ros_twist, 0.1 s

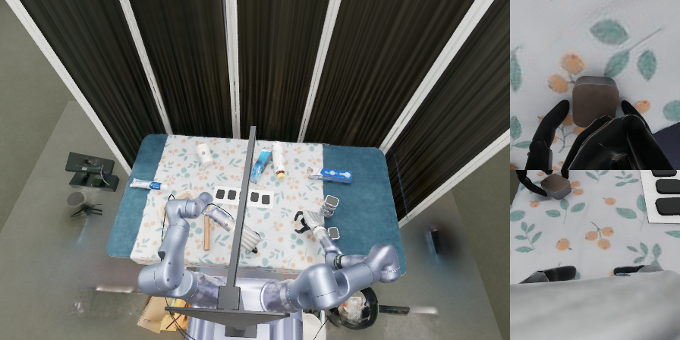R 349 -206 48, -5 76 -65, 100 3 -5, 43, tips -13 91 124, -25 126 141, -30 80 93, -38 85 71, -52 85 59. L 255 2 18, -12 8 -99, -57 -82 0, 57, tips 24 85 126, 41 133 138, 34 78 80, 43 82 63, 56 84 49. Camera -140 -34 1329, 52 3 -86, 7 -100 1

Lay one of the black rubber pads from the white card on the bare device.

right_twist: {linear: {x: 0.000, y: 0.000, z: 0.000}, angular: {x: 0.00, y: 0.00, z: 0.00}}
right_gripper: {position: 0.041}
right_thumb: {thumb_x: 0.000, thumb_y: 0.000, thumb_z: 0.000}
right_index: {index_x: 0.000, index_y: 0.000, index_z: 0.000}
right_middle: {middle_x: 0.000, middle_y: 0.000, middle_z: 0.000}
right_ring: {ring_x: 0.000, ring_y: 0.000, ring_z: 0.000}
right_little: {little_x: 0.000, little_y: 0.000, little_z: 0.000}
left_twist: {linear: {x: 0.010, y: 0.005, z: 0.060}, angular: {x: 0.00, y: 0.00, z: 0.05}}
left_gripper: {position: 0.063}
left_thumb: {thumb_x: 0.000, thumb_y: 0.000, thumb_z: 0.000}
left_index: {index_x: 0.000, index_y: 0.000, index_z: 0.000}
left_middle: {middle_x: 0.000, middle_y: 0.000, middle_z: 0.000}
left_ring: {ring_x: 0.000, ring_y: 0.000, ring_z: 0.000}
left_little: {little_x: 0.000, little_y: 0.000, little_z: 0.000}
